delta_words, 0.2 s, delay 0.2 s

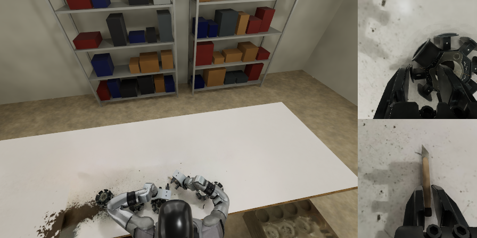R -37 975 391, -53 76 37, 57 0 82, 12. L -129 973 285, 24 97 -6, -15 -2 -99, 32. Camera 992, -2 72 70, 100 2 0

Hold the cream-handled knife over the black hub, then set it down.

R right 3 up 32 near 10 tipnear 1 ccw 2 tipright 1 close 12 L right 0 close 15
